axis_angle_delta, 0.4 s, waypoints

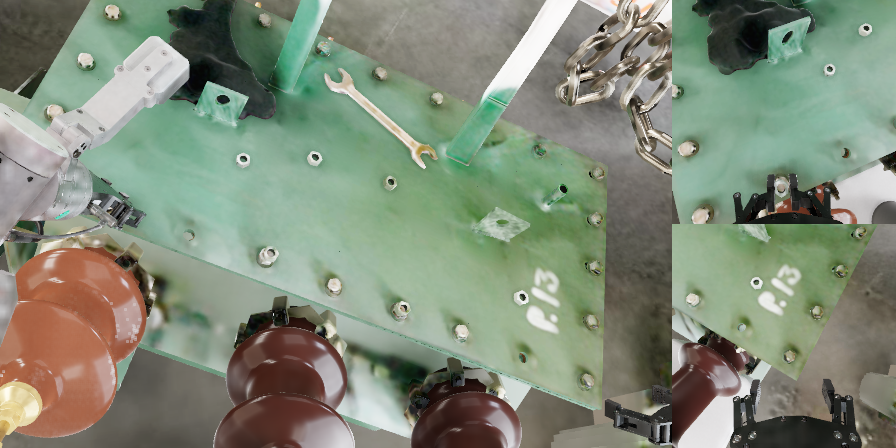R 340 -334 77, 45 23 -86, 46 -89 0, 69. L 405 297 31, 46 -19 -86, -38 -93 0, 16. Camera 93 223 698, 47 -22 -86, 18 -92 34

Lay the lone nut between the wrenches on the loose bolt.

right position: 0.0 0.0 0.0; rotation: 0.03 -0.99 -0.11 0.1; gripper: 6.9
left position: -0.1 0.0 -0.4; rotation: 0.57 0.48 -0.67 0.2; gripper: 3.2
